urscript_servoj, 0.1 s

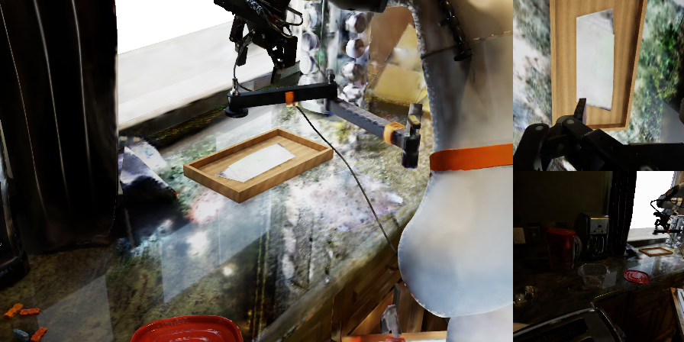R joints -68 27 -8 -82 12 119 53, 711 215 213, 14 14 -98, 68 70 20, 88. Camera -516 288 615, 89 -5 -45, -6 -100 0
servoj([-1.1946, 0.4667, -0.1468, -1.4372, 0.2011, 2.0793, 0.9287])
rq_move(1)

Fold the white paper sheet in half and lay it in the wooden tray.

servoj([-1.1907, 0.4465, -0.1467, -1.4706, 0.1976, 2.0992, 0.9310])
